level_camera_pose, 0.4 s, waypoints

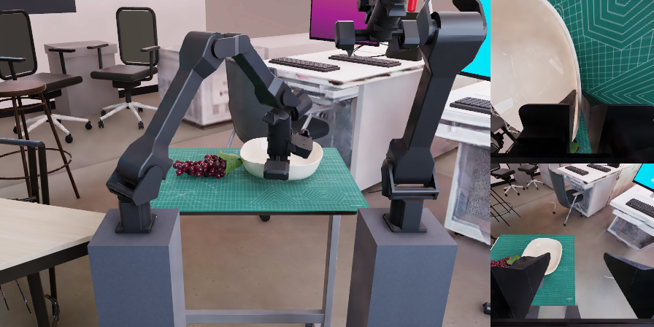R 295 153 1100, 0 66 76, 100 -1 1, 86. L 89 470 1119, 4 94 35, -13 35 -93, 4. Camera 509, 0 37 93, 100 0 0
R574538525500566576600499501086 L522617530504594535487535407004

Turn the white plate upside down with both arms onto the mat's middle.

R573539526499565576600501500046 L523616530504594535486535407000
